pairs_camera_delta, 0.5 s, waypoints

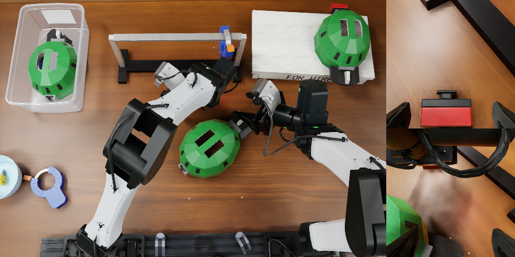R 135 -61 856, -76 -29 59, 54 -79 30, 62. L -68 -103 932, -58 -13 80, 52 -82 24, 69. Camera 894, 0 -31 -95

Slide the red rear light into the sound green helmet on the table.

R: position x=-1 y=+1 z=+0 rotation rx=-0.2 ry=-0.1 rz=-0.3 grip=+1 | L: position x=-1 y=+10 z=+19 rotation rx=-2.1 ry=-0.9 rz=+0.3 grip=+1
